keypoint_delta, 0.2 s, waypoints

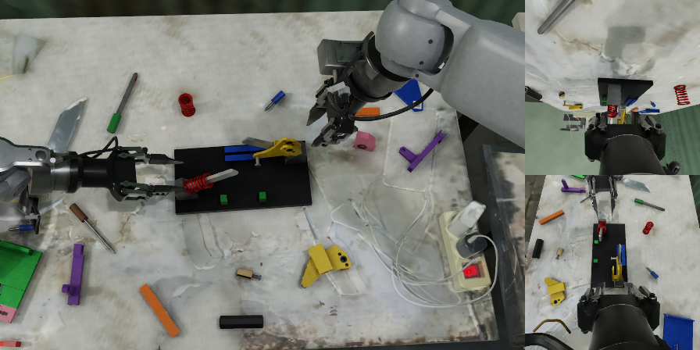R 84 842 393, -35 94 -2, -9 -1 100, 42. L -151 919 348, 88 44 14, -17 2 99, 47. Camera 996, 0 94 35, 100 0 0

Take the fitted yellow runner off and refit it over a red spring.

R495521503498501506502501497 L494476512461528535493523535
